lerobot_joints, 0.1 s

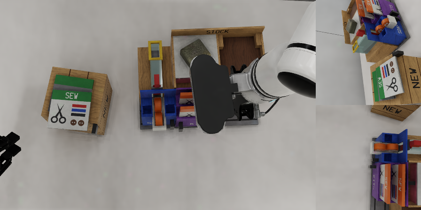R joints 84 67 -149 -86 96 69 -37, 388 -111 215, 17 8 -98, 97 16 18, 13. L joints 33 -73 106 106 45 28 -1, 292 279 170, 74 -46 -49, -49 14 -86, 25. Camera 165 10 905, 28 1 -96, 5 -100 0
{"right_j1.pos": 83.6, "right_j2.pos": 67.2, "right_j3.pos": -148.8, "right_j4.pos": -85.6, "right_j5.pos": 96.4, "right_j6.pos": 69.1, "right_j7.pos": -36.6, "right_grip.pos": 21, "left_j1.pos": 33.1, "left_j2.pos": -73.4, "left_j3.pos": 106.0, "left_j4.pos": 106.0, "left_j5.pos": 45.4, "left_j6.pos": 28.2, "left_j7.pos": -1.0, "left_grip.pos": 41}

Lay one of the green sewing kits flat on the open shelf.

{"right_j1.pos": 83.6, "right_j2.pos": 67.2, "right_j3.pos": -148.8, "right_j4.pos": -85.6, "right_j5.pos": 96.4, "right_j6.pos": 69.1, "right_j7.pos": -36.6, "right_grip.pos": 20, "left_j1.pos": 33.6, "left_j2.pos": -88.8, "left_j3.pos": 99.9, "left_j4.pos": 88.6, "left_j5.pos": 40.1, "left_j6.pos": 49.1, "left_j7.pos": 16.5, "left_grip.pos": 42}
